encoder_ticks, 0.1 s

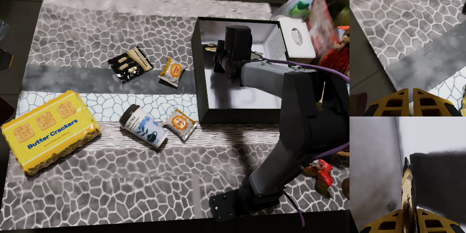R joints -5 106 56 9 11 99, 469 -384 72, 71 -26 -65, -61 22 -76, 8. L joints 1 119 99 -41 29 38, 505 237 138, 43 -48 -77, -71 -70 4, 0. Camera 37 -17 730, 33 -21 -92, -25 -96 13
1990,3260,2684,2148,2175,3179,8,2054,3401,3175,1579,2373,2476,0

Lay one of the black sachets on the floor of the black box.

1990,3282,2666,2185,2166,3173,20,2054,3401,3175,1579,2373,2476,0
